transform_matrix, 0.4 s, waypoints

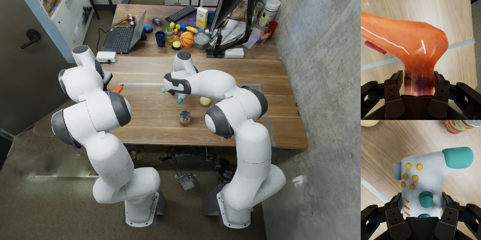R 614 74 141, 9 12 -99, -79 62 1, 59. L 531 501 209, -3 4 -100, -96 28 3, 49. Camera -125 44 1156, 46 0 -89, 1 -100 1
right matrix: -0.609 -0.788 0.086 0.614 -0.779 0.615 0.123 0.074 -0.150 0.008 -0.989 0.141; gripper: 0.059
left matrix: -0.277 -0.961 -0.026 0.531 -0.960 0.276 0.036 0.501 -0.028 0.035 -0.999 0.209; gripper: 0.049

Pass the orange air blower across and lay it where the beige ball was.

right matrix: -0.646 -0.757 0.098 0.633 -0.749 0.653 0.112 0.136 -0.149 -0.001 -0.989 0.135; gripper: 0.019
left matrix: -0.229 -0.973 -0.005 0.515 -0.973 0.229 0.003 0.497 -0.001 0.006 -1.000 0.215; gripper: 0.009
